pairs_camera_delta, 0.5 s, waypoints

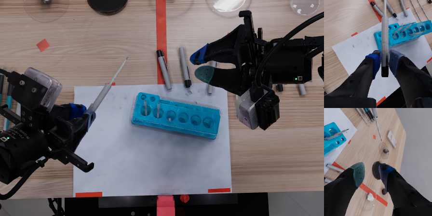R 50 -62 528, -91 -2 41, -30 -64 -71, 19. L -111 7 542, 55 -36 75, 81 44 -38, 10. Camera 698, 0 -13 -99

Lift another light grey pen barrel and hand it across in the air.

R: position x=+46 y=-10 z=+32 rotation rx=-18.4 ry=+7.9 rz=+27.0 grip=+1 | L: position x=-98 y=+18 z=+78 rotation rx=+5.9 ry=-18.4 rz=-25.0 grip=-10
